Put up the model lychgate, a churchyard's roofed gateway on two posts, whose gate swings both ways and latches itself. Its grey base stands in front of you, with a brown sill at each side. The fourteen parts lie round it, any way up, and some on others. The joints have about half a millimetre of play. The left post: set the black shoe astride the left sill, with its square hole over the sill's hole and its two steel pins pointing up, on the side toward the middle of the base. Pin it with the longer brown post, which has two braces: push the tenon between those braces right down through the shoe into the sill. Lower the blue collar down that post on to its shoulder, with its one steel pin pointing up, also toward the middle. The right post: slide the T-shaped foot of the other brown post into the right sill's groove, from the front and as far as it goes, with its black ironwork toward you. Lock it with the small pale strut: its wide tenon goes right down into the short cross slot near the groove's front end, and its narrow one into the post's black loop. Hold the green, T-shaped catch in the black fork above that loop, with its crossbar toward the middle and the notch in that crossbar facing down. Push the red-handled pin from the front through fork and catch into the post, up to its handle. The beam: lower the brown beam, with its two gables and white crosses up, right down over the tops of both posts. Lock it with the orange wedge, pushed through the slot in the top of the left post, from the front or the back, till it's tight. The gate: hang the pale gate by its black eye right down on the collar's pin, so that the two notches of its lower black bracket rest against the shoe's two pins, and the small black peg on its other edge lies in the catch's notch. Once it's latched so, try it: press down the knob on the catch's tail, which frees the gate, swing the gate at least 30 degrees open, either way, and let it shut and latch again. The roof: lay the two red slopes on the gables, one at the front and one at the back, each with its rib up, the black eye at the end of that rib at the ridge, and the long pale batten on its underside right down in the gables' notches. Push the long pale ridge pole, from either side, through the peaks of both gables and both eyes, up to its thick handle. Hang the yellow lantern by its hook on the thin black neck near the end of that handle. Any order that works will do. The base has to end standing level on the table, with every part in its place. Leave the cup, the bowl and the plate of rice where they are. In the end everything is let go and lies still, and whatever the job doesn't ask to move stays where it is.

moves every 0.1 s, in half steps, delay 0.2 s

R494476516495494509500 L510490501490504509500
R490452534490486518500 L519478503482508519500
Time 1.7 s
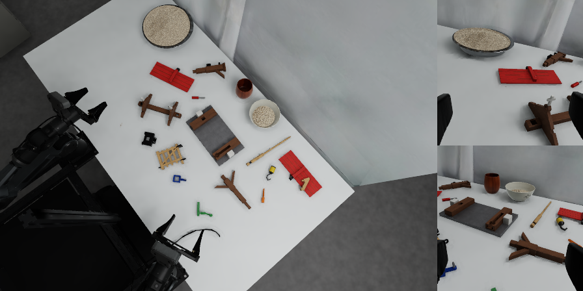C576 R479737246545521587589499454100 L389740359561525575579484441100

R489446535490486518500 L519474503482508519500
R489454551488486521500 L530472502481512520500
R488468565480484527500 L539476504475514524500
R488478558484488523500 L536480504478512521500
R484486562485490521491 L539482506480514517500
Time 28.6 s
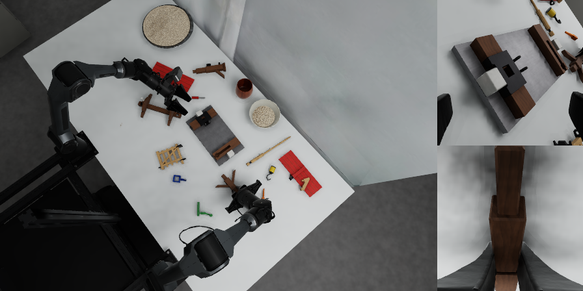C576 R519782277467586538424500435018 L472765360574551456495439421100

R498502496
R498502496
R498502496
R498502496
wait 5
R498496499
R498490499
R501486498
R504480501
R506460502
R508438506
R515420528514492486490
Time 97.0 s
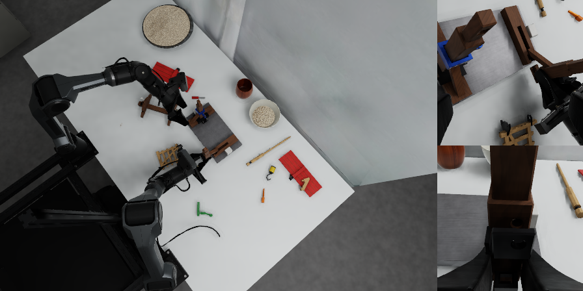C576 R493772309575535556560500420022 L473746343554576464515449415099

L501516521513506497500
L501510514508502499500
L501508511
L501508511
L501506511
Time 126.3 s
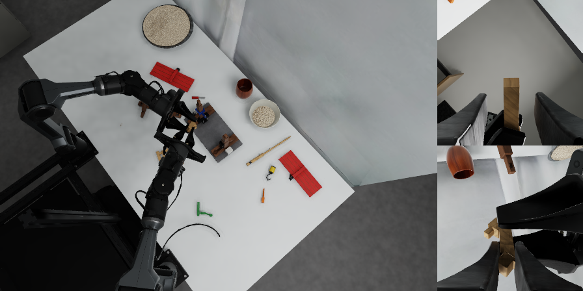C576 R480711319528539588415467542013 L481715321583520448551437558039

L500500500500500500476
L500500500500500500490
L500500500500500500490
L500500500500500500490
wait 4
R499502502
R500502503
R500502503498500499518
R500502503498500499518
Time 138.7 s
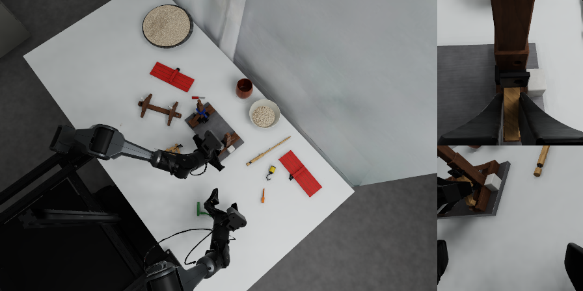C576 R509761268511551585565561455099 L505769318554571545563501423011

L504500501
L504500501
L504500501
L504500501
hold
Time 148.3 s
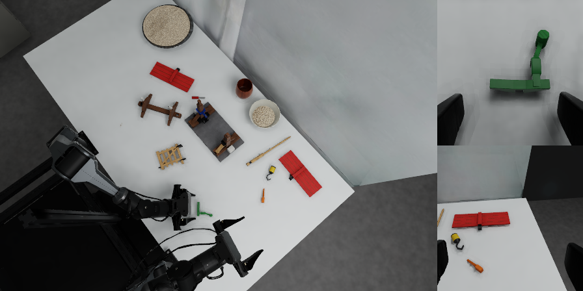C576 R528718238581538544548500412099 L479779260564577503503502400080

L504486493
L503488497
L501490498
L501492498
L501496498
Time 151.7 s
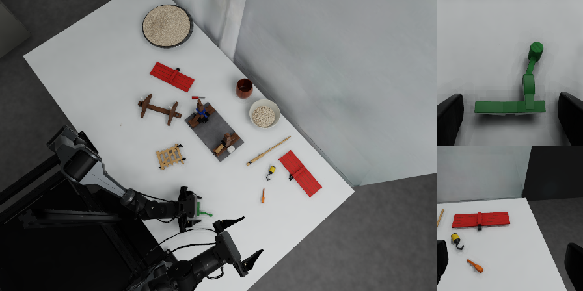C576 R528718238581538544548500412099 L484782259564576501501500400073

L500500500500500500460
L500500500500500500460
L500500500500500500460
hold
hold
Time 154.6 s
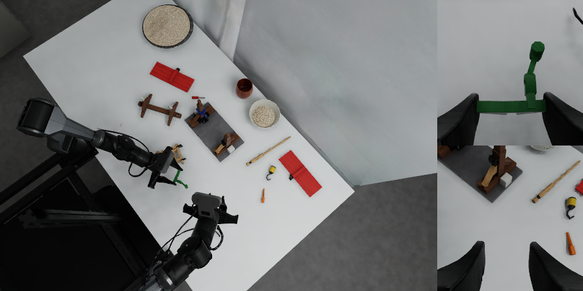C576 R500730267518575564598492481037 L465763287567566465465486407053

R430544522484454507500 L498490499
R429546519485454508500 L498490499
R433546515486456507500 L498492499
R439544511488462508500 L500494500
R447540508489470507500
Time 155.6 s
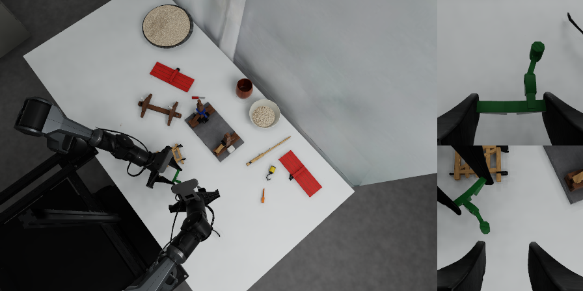C576 R481745273484585550595500531036 L464761287568564464464486408053

R477522496495490506500
R477522496495490503500
R477522496495492503500
R477522496496492505500
R485516496497494503500
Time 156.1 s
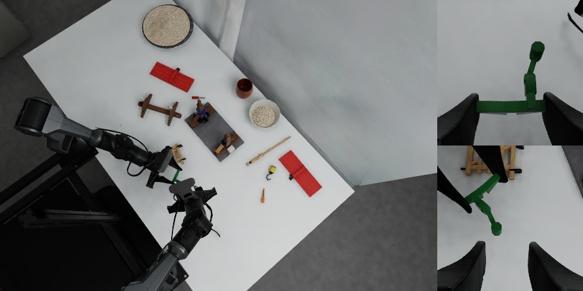C576 R477748274479586547593503537036 L464761287568564464464486408053

R490512497
R491508498
R493508496
R493508496
R493508496
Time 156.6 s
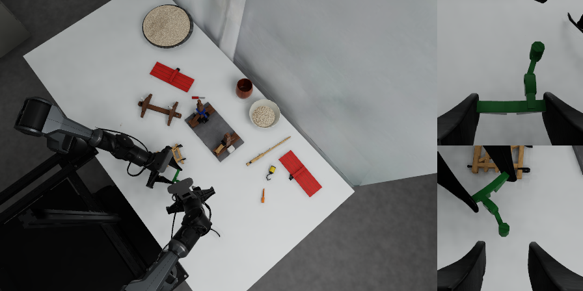C576 R476750273477586546592504540036 L464761287568564464464486408053

R494506498
R496504499
hold
hold
hold
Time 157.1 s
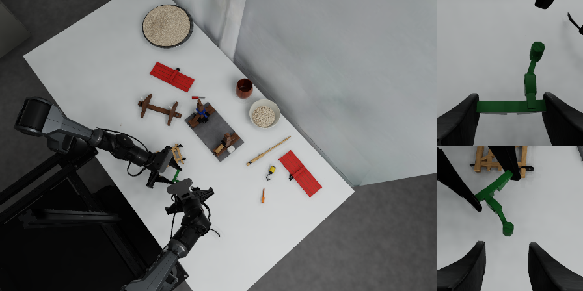C576 R475751273476586545592504540036 L464761287568564464464486408053

hold
R498510506
R495520512
R494528513
R494528513
R497520510501502498500
R497516510
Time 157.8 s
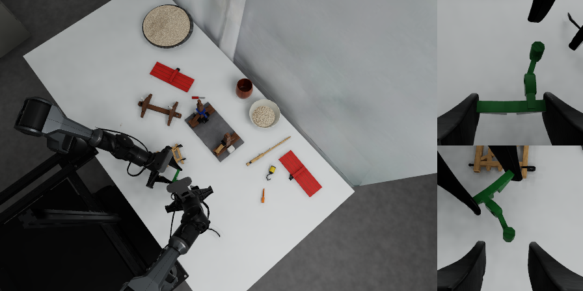C576 R474754275476586545592505540036 L464761287568564464464486408053

R497514510
R498514509
R496514507
R496514507
R496514507
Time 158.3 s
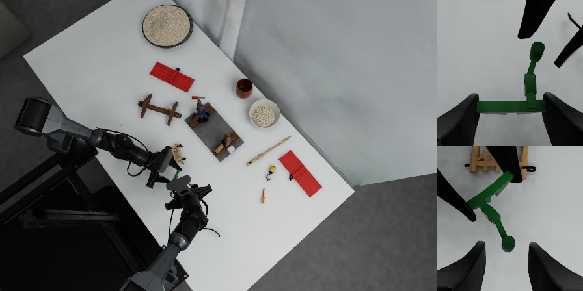C576 R473758277477586545592504539036 L464761287568564464464486408053

R499508504
hold
hold
hold
R500500500498500499464
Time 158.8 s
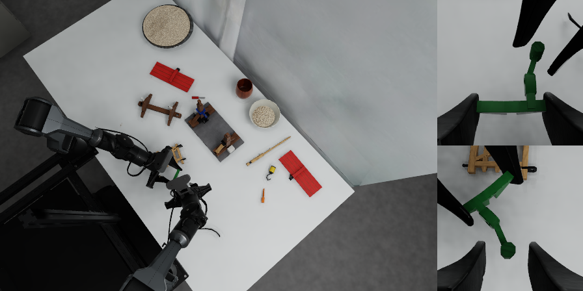C576 R473760278477586546592504539036 L464761287568564464464486408053

R500500500498500499464
R500500500500500500480
R500500500500500500490
R500500500500500500490
R500500500500500500490
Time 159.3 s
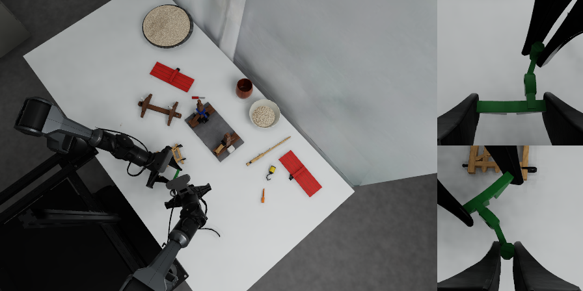C576 R473760278477586546592504539011 L464761287568564464464486408053

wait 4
L500500500500500500517
L500500500500498500517
L500500500500500500514
hold
hold
hold
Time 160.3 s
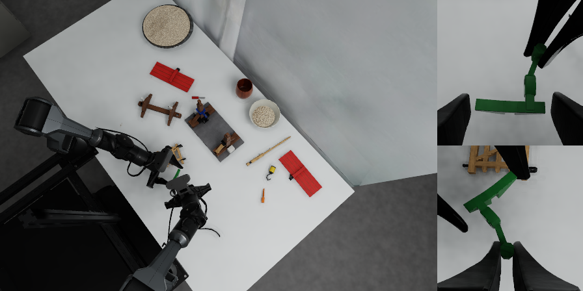C576 R472760278477586546592504539010 L464761287568564464465485407068

hold
L493496502
L488492505
L474480512
L461476522
R516492521504508498490 L460480548507490504500
R532482542507516498490 L465490573516482503500
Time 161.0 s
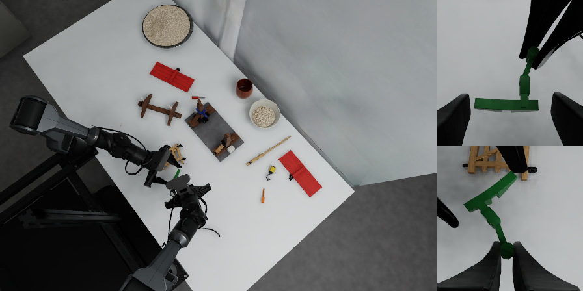C576 R472760278477586546592504539010 L462758288569563463463486408068

R537478552508518496490 L476498576519480503500
R544472560511520496491 L479502584520478501500
R547472562513520497491 L481500588522476502500
R550474562513520497491 L483500590522476502500
R553474565514522499491 L484500594522476505490
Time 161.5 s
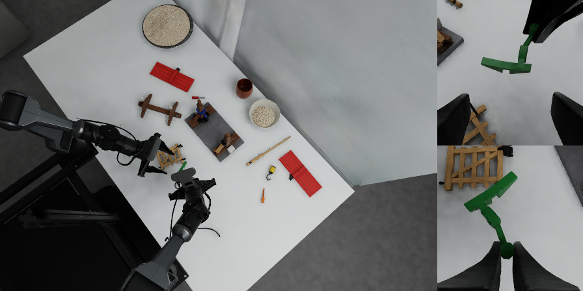C576 R478757285483584551595501531010 L457753300572564475472495404068

R554474566516522500491 L486502595520476507490
R557472566514524502491 L486504595519474508494
R561474564514524502491 L486506595521476512491
R565476562514526502491 L486506598520478514492
R565478559513524503491 L490502596518478515500
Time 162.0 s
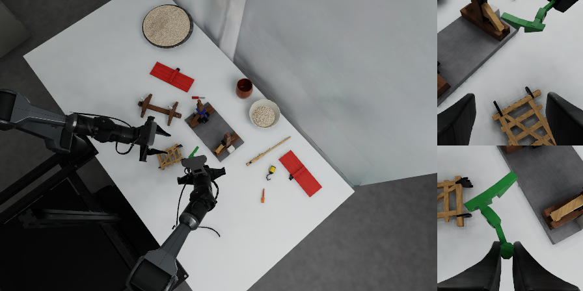C576 R488754298490580559598499518010 L455752318574567496488507401057

R565482554513524503491 L494504594513480519492
R566486549513524506491 L499508592511482522492
R564490545512524505491 L500516588508486525500
R560498534511522506491 L509528583501490527492
R556506526508522506491 L517532579495494525492
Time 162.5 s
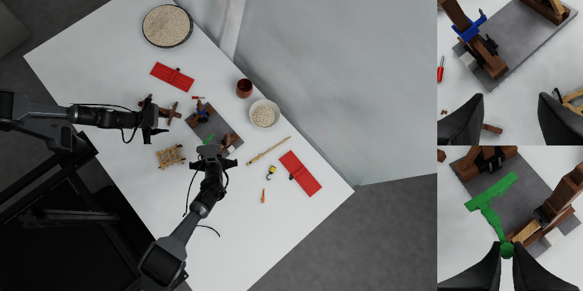C576 R499753309497576565600500504010 L455750338567573514501518402045

R553512518506520508491 L524534574492498525500
R538504514505514504491 L532538568489502519500
R525496508504508501491 L537540565486506514500
R513488506504504498491 L539542559485508511500
R512486505 L539546556485508508500
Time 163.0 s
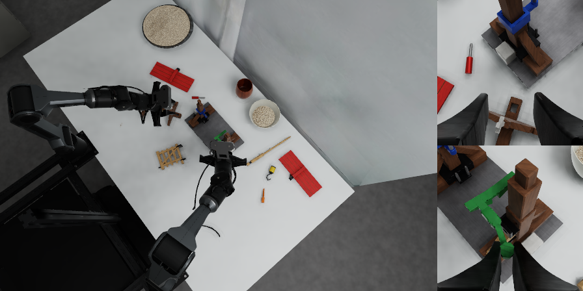C576 R507756312501575566600505492010 L460754355557581515503516401037

R512486505 L541550555486506507500
R512486505 L537552549486506507500
R509488505 L529556543486504507500
R506492502 L522556536486502507500
R502496501 L517554530488502505500
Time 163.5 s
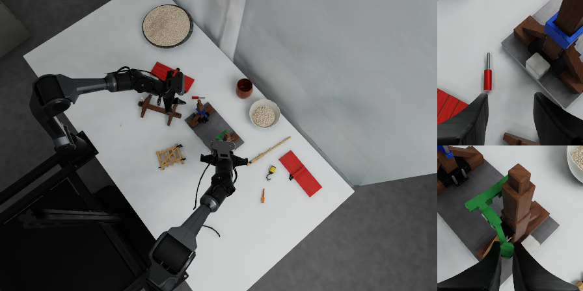C576 R509756313502574567600505491010 L469762368554584507499509400037

L512546520491502505500
L507542514491502505500
L504538508492502506500
L502536504492500506500
L500532503492500506500
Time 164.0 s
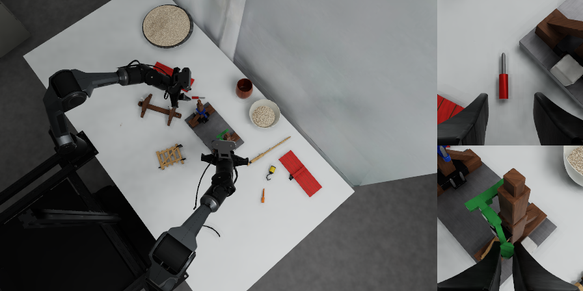C576 R509755313503574568599505491010 L473770375553585503498505400037

L499530502492500506500
L499528502492500506500
L499530502493500505500
L497528500493500505500
L496524499493500505500
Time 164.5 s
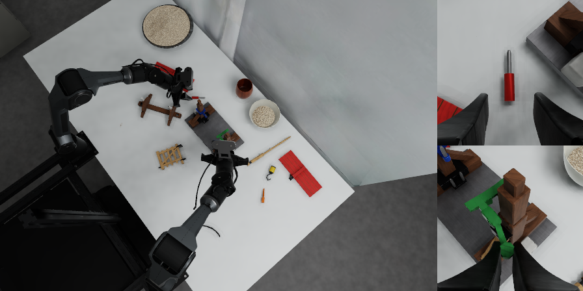C576 R509755313503574568599505491010 L473773377551586502499503400037

L497516497495500503500
L497514495495502503500
L498514493495502503500
L498514493495502503500
L496514492495502503500
L496512492
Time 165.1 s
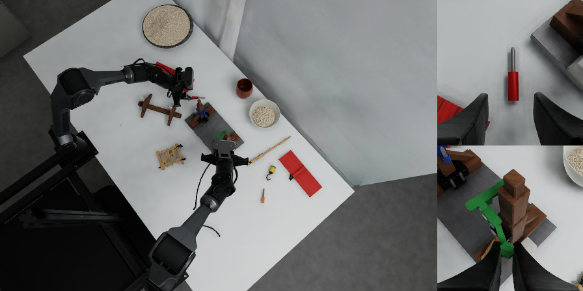C576 R509755313503574568599505491010 L473775377550586501499502400037

L498506496
hold
hold
hold
hold
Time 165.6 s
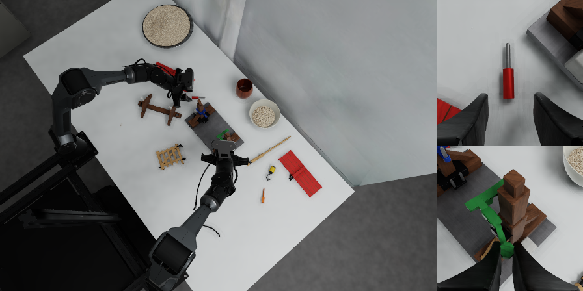C576 R509755313503574568599505491010 L473776376549587499498500400037

L507510501
L511520499
L511520499
L513516500
L516512503
L519512503
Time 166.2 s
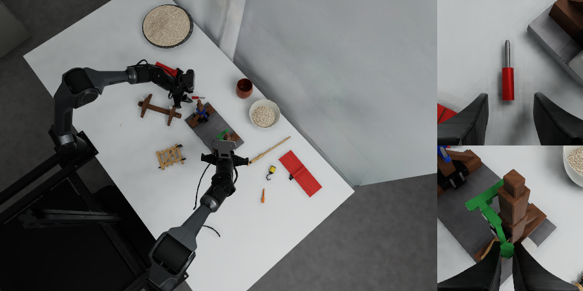C576 R509755313503574568599505491010 L473780376548588498498498400037

L518512500
L515508497
L515506497
L515506497
L514504499
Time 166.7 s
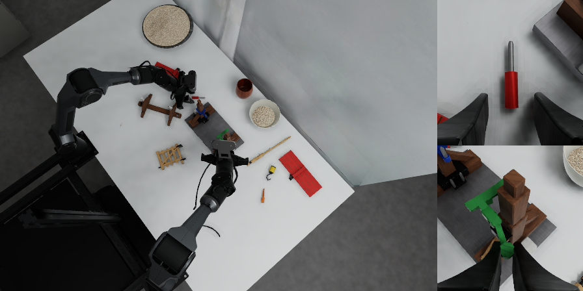C576 R509755313503574568599505491010 L475783377548588498499498400037

L510502498
L508502496
L508502496
L507502495
L507502495
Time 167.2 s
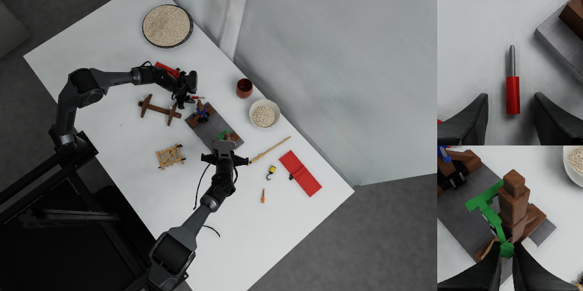C576 R509755313503574568599505491010 L476783377549587498499499400037

L505502497
hold
hold
hold
hold
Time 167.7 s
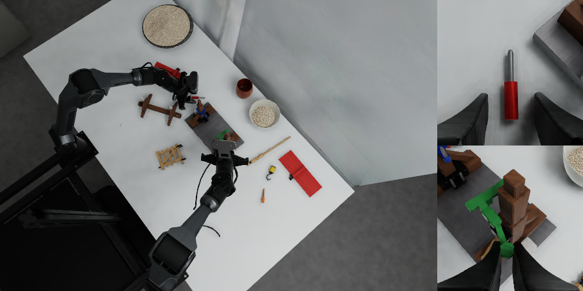C576 R509755313503574568599505491010 L477783377549587499499500400037

L498500499500500500463
L498500499500500500463
L498502499500500500478
L498500499500500500491
L498500499500500500491
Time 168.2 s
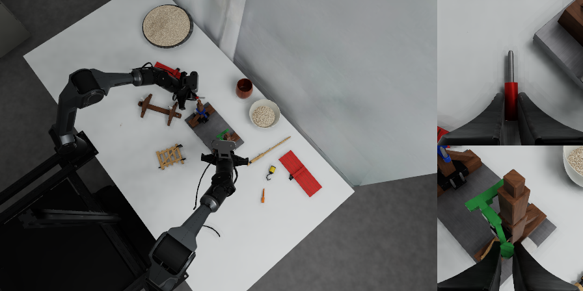C576 R509755313503574568599505491010 L477783377550587499499500400010

L498502499500500500491
L498500499
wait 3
R500510500 L497496500
R500520500500500503491 L497490500
R500518500 L499486502
R500516500 L499480502
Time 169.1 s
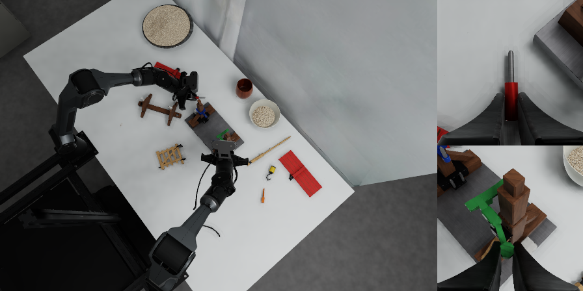C576 R509755313503573568599505490010 L477783377550587500499500400010

R503512500 L499460502
R504512498 L500438503
R504512498 L495416493498494496491
R504510498 L490402484497490495491
R504508498 L485404477495488493491
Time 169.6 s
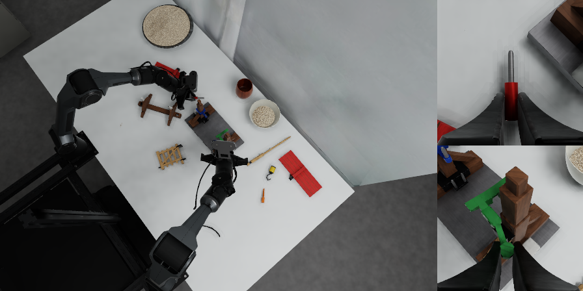C576 R509756314502573568599506490010 L476780376548588498498499400010

R503504500 L477412468494488495491
L471418463493486496491
L468418460490484497491
L478438474494488498491
L473442473493486496491
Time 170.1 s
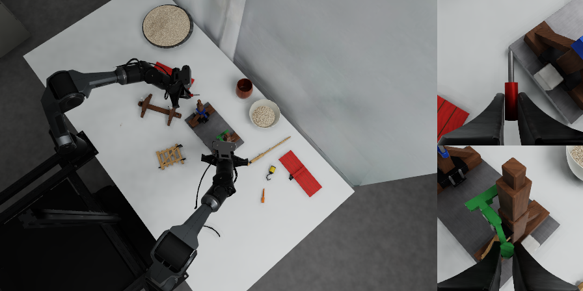C576 R509757313502574568599506490010 L472763370551586499507495400010

L467440465493482496491
L459432455490478497491
L470444467493482496491
L468452463490476497491
L462456455488470495491
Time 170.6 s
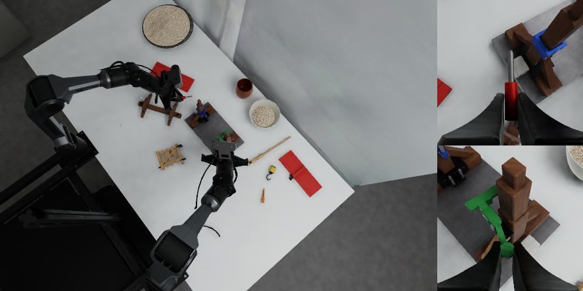C576 R509757313502574568599506490010 L466752362552585500518489402010

L465460458488470495491
L472466459486466491491
L476474457486460488491
L489488454483456483491
L502498457483454480491
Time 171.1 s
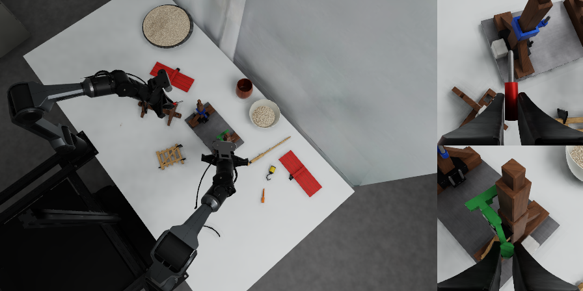C576 R509757313502573568599506490010 L458747352553585502536480409010

L526508459482456475491
L543512458480458471491
L558512455480466468491
L568518453477474468491
L560518459481482473491
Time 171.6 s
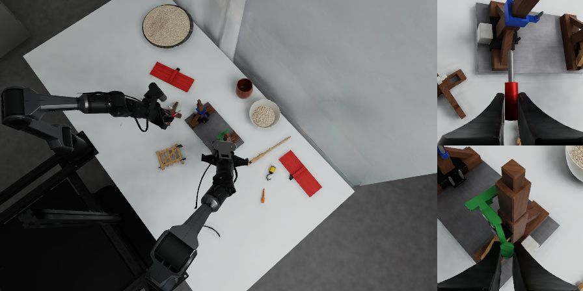C576 R509757313502573568599506490010 L459751341561579508558463427010

L563516456481490473491
L567514451478494474491
L570514447478496474491
L570512444473500473491
L571508442471502473491
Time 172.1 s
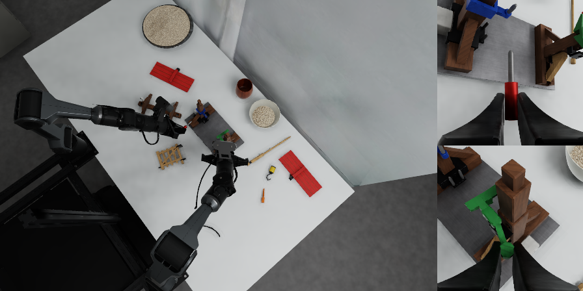C576 R509757313502573568599506490010 L470757331572570505557445439010

L573502441469504474491
L575496438471510476491
L571490442475512477491
L565486450478512479491
L552486460483512483491
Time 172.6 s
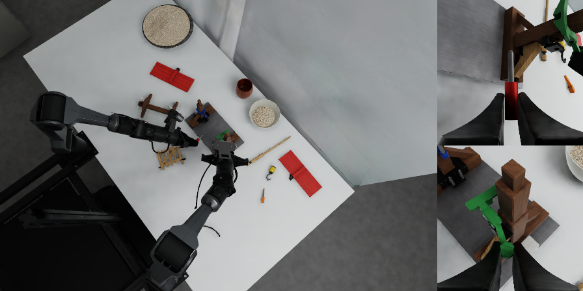C576 R509757313502573568599506490010 L482762319580559492549427452010

L546484470484510484491
L542482478487510487491
L540480484489508488491
L535480490491506490491
L531480494493506489491
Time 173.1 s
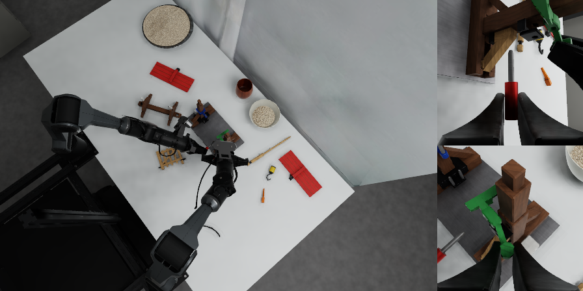C576 R509757313502573568599506490010 L490763312584551480540419458010

L529482496493506489491
L529482496493504489491
L528482497492504491491
L523482501495502493491
L517482504498502493491
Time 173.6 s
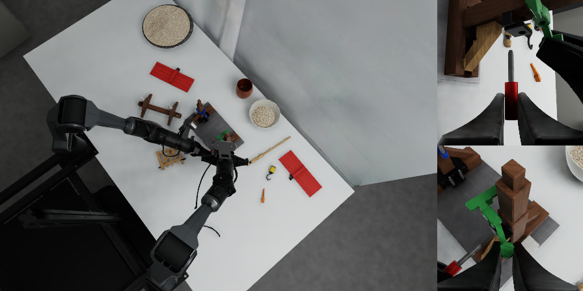C576 R509757313502573568599506490010 L494763309584547475536415461010

L516484506499502494491
L515484507499500494491
L512484507499500494491
L512484507
L511486506
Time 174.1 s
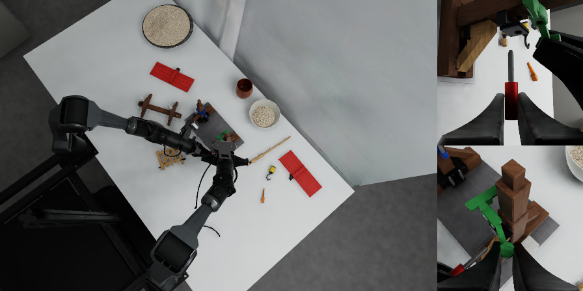C576 R509757313502573568599506490010 L495763308584546473535414462010

L507492504
L503496500
hold
hold
R501504498500494500491
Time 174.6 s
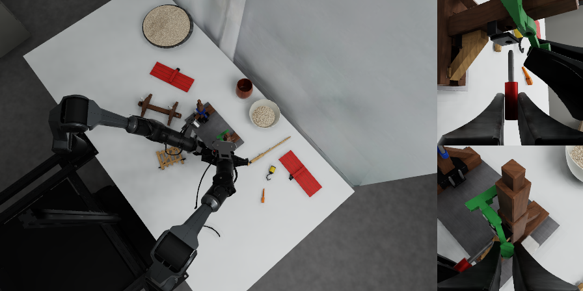C576 R509757313502573568599506490010 L497761309585544473533414462010

R503506497500490500491
R503508497500488500491
R500508500500486500491
R502506501502490501491
R504502501
R506500499
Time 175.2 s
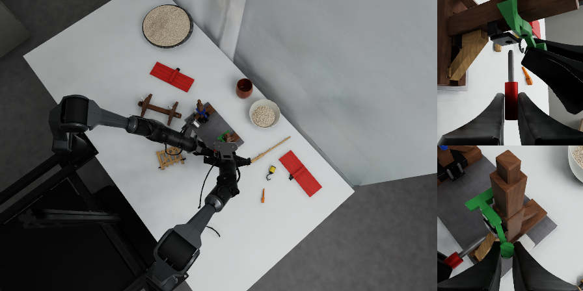C576 R511759313499574567600504497010 L497761309585544473533414462010

R507498501
R504498501
hold
hold
hold
